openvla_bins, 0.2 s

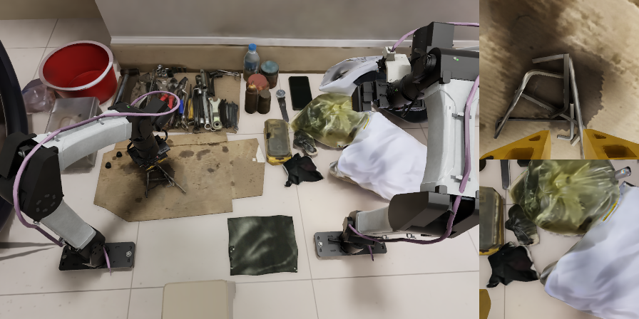R 344 -141 713, -6 4 100, 100 -6 6, 94. L -262 7 884, -8 41 91, 79 -53 30, 20. Camera 863, 1 -49 -87

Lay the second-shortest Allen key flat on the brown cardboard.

128 128 128 128 128 128 255 118 124 149 129 131 125 53
